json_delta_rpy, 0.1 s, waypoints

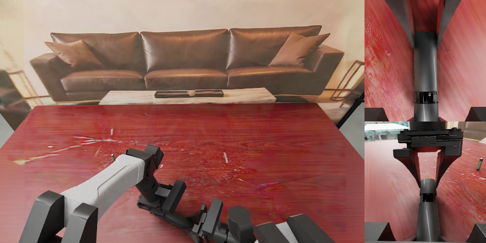R 321 -21 9, 40 88 -25, 91 -41 0, 33. L 373 89 32, -12 -33 -93, -91 42 -3, 33. Camera 81 -7 703, 73 1 -69, 1 -100 0

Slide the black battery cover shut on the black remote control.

{"right": {"position": {"x": -6.7, "y": -2.8, "z": -12.9}, "rotation": {"roll": -1.4, "pitch": 3.4, "yaw": -0.6}, "grip": 0.27}, "left": {"position": {"x": 0.0, "y": -3.6, "z": 4.2}, "rotation": {"roll": -0.8, "pitch": -0.7, "yaw": 0.5}, "grip": 0.34}}
